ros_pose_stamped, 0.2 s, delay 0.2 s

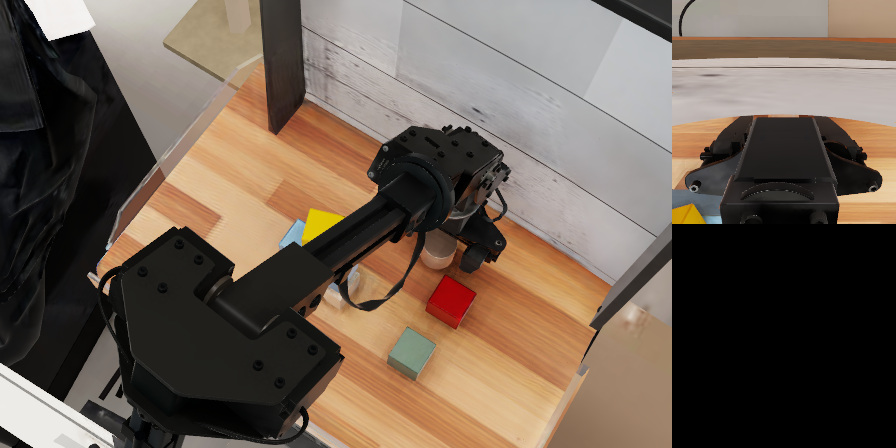R 359 -48 36, 2 -1 -100, -2 -100 1, 51. Camera 79 -120 773, 31 19 -93, 54 -84 0
pose: {position: {x: 0.3590, y: -0.0483, z: 0.0363}, orientation: {x: 1.000, y: -0.010, z: 0.011, w: 0.003}}
gripper: {position: 0.0511}

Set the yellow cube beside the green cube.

pose: {position: {x: 0.3350, y: -0.0205, z: 0.1299}, orientation: {x: 0.997, y: 0.075, z: 0.016, w: 0.005}}
gripper: {position: 0.0534}
